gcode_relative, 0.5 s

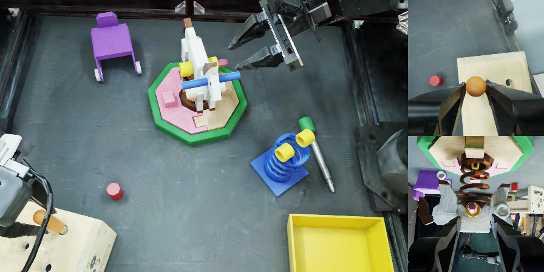R 180 -98 156, -22 85 -49, -96 -27 -4, 40. L -157 193 199, -18 -51 -84, -94 34 -1, 19. Camera -261 -11 699, 44 -4 -90, 1 -100 5

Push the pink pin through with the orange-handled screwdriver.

T1 G91 G1 X0.0 Y0.0 Z0.0 A0.0 B0.0 C0.0 S40.4
T2 G91 G1 X0.8 Y0.4 Z-12.4 A0.0 B0.0 C0.0 S0.0
